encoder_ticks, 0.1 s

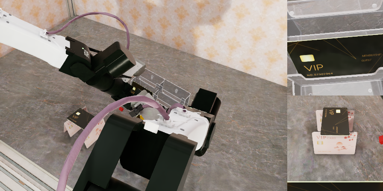R joints 6 79 43 -35 -62 -69, 235 -133 135, 6 90 -44, 100 -6 1, 85. L joints -42 115 80 -19 -22 -26, 392 -14 72, 64 -13 -76, -21 -98 -2, 92. Camera -122 -392 652, 62 40 -68, 54 -84 0
2112,2944,2532,1654,1337,1259,85,1570,3357,2962,1831,1800,1747,92

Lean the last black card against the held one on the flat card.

2112,2944,2532,1653,1337,1259,82,1569,3358,2972,1880,1772,1746,93
